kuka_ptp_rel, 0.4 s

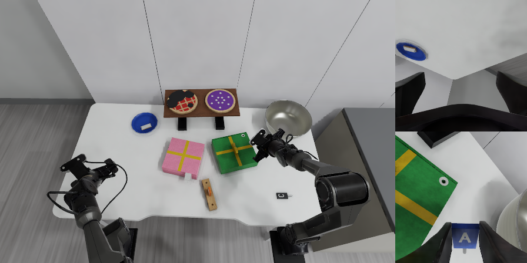R joints 7 92 -37 -16 -8 -25, 377 -243 127, 73 15 -66, 57 -66 48, 25. L joints 34 45 -25 -20 36 8, 204 390 200, 60 21 -77, -53 83 -19, 100. Camera -131 37 982, 54 -1 -84, -1 -100 0

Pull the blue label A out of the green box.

R: PTP_REL {A1 -1.23, A2 -4.59, A3 1.80, A4 -8.47, A5 12.51, A6 0.04}
R: GRIP(0.0)
